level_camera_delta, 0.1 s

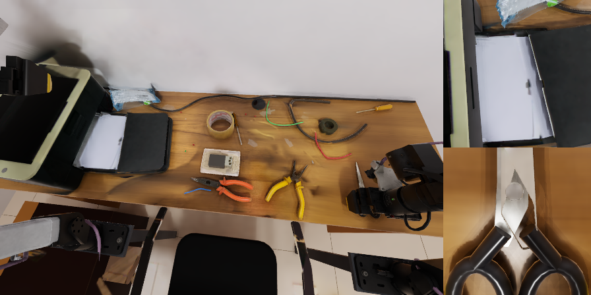R 380 547 65, -1 100 1, 99 1 -11, 77. L -412 240 270, 4 87 48, 99 2 -13, 94. Camera 559, -6 90 43, 100 6 0

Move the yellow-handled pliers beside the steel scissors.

R502467496498500499501
